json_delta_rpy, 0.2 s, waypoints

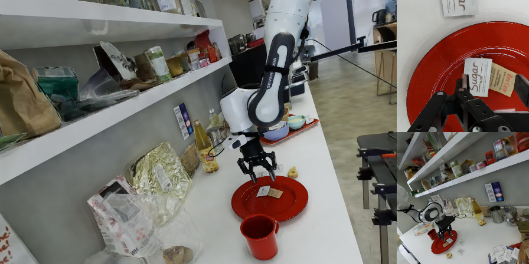R 526 20 57, -12 1 -99, -99 1 12, 57. Camera 332 716 525, 47 -83 -29, -87 -38 -31

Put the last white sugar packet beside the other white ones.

{"arm": {"position": {"x": 8.6, "y": 12.4, "z": -7.1}, "rotation": {"roll": -0.6, "pitch": 1.5, "yaw": -2.0}}}
